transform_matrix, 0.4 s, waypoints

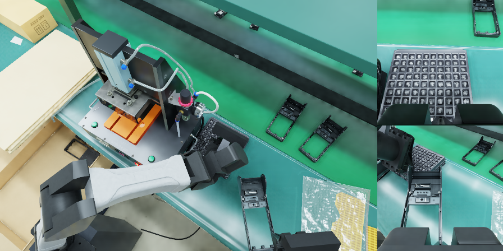R 304 -283 119, 63 47 -62, 58 -82 -3, 3. L 435 -63 47, 69 0 -72, -1 -100 -2, 4. Camera 202 -94 745, 37 22 -90, 51 -86 0
right matrix: 0.515 0.578 0.633 0.304 0.341 -0.815 0.468 -0.283 0.787 -0.025 -0.617 0.119; gripper: 0.003
left matrix: 0.725 -0.015 0.689 0.435 -0.024 -1.000 0.004 -0.063 0.689 -0.020 -0.725 0.047; gripper: 0.004

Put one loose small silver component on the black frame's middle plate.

right gripper: 0.000
left matrix: 0.691 -0.226 0.686 0.410 -0.172 -0.974 -0.148 -0.073 0.702 -0.016 -0.712 0.169; gripper: 0.000
